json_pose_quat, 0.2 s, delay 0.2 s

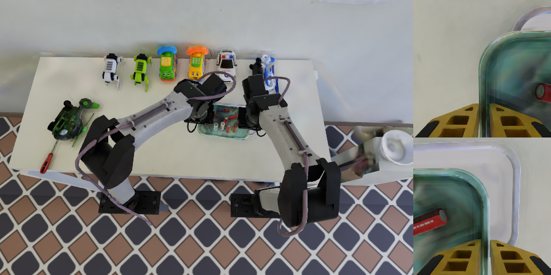R 276 -184 95, 21 -3 -98, -10 -100 1, 6. L 294 -7 96, 24 -3 -97, -10 -100 0, 6. Camera -37 -38 855, 32 1 -95, 3 -100 0
{"right": {"position": [0.276, -0.184, 0.095], "rotation": [0.011, 0.993, -0.047, 0.108], "gripper": 0.006}, "left": {"position": [0.294, -0.007, 0.096], "rotation": [0.007, 0.991, -0.048, 0.121], "gripper": 0.006}}

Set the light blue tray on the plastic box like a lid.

{"right": {"position": [0.278, -0.203, 0.097], "rotation": [0.005, 0.992, -0.035, 0.118], "gripper": 0.000}, "left": {"position": [0.297, -0.026, 0.095], "rotation": [0.000, 0.992, -0.035, 0.122], "gripper": 0.000}}
